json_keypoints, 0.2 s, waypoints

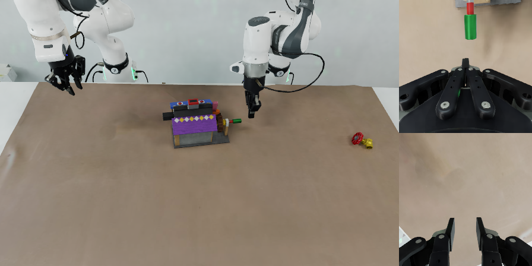R 441 -414 252, 0 -1 -100, 86 -51 1, 32. L 417 200 99, 34 6 -94, -94 -9 -34, 0. Camera 1073 -34 853, -60 3 -80, 2 100 3
{"right": {"points": [440.7, -412.7, 372.0, 419.0, -400.5, 251.9, 463.2, -427.0, 252.2]}, "left": {"points": [377.2, 193.3, 211.9, 408.0, 199.5, 95.6, 426.8, 201.2, 102.5]}}

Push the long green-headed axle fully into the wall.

{"right": {"points": [441.1, -413.4, 372.2, 419.2, -400.7, 252.1, 463.0, -426.9, 252.2]}, "left": {"points": [376.0, 193.9, 200.9, 407.1, 198.5, 84.7, 425.8, 200.8, 91.5]}}
